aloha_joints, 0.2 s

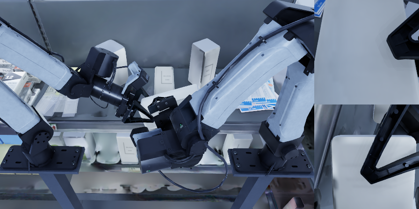R joints 106 97 47 -39 68 -15, 79 -20 110, 89 26 -37, 27 34 90, 98. L joints -47 76 18 21 46 11, 109 16 99, -14 -90 -42, -97 3 26, 73. Camera -353 -9 581, 71 1 -70, 2 -100 0
[-0.826, 1.321, 0.314, 0.370, 0.794, 0.198, 0.74, 1.852, 1.692, 0.822, -0.688, 1.192, -0.267, 1.00]

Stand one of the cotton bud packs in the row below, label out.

[-0.826, 1.321, 0.314, 0.370, 0.794, 0.198, 0.54, 1.824, 1.651, 0.772, -0.555, 1.206, -0.377, 1.00]
